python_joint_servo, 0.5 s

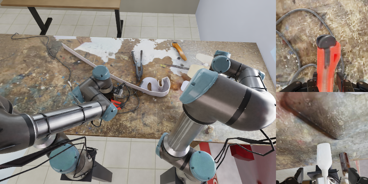R joints 61 -79 111 -81 -99 169, 323 -376 108, -64 18 -75, -27 -96 0, 88. L joints 49 -95 137 -133 -91 -115, 356 163 57, 0 -1 -100, -96 28 0, 41. Camera -108 -26 993, 50 2 -86, 5 -100 0
right.servo_j([1.061, -1.377, 1.933, -1.417, -1.727, 2.957])
right.gripper.move(0.088)
left.servo_j([0.857, -1.650, 2.388, -2.315, -1.580, -2.003])
left.gripper.move(0.041)

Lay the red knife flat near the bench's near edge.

left.servo_j([0.380, -1.690, 2.436, -2.328, -1.575, -2.550])
left.gripper.move(0.001)
